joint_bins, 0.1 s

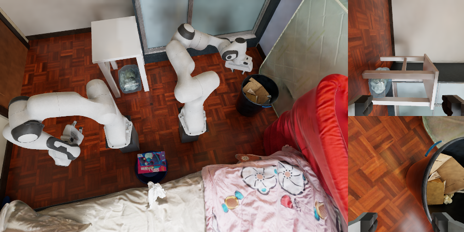R joints 18 82 -63 -117 83 129 -8, 312 -692 -30, -20 -18 -96, -60 -76 26, 60. L joints 105 61 2 -122 -57 93 138, 85 547 -70, 95 -31 -5, 5 -2 100, 77. Camera -542 -30 1188, 42 -7 -90, -18 -98 0

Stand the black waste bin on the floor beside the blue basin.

124 129 129 131 126 129 131 183 128 128 128 128 128 128 128 255
